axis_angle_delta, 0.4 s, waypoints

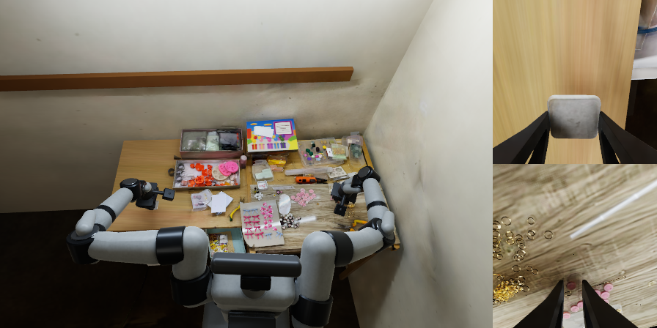R 444 -380 17, 1 0 -100, 33 94 0, 15. L 361 421 73, -1 0 -100, -100 -2 1, 41. Camera -156 19 1202, 55 1 -84, 5 -100 1

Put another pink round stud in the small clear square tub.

right position: -0.1 -0.1 -0.8; rotation: -0.66 0.59 -0.47 0.4; gripper: 0.0
left position: 0.0 0.0 0.0; rotation: 0.58 0.03 0.81 0.4; gripper: 3.5
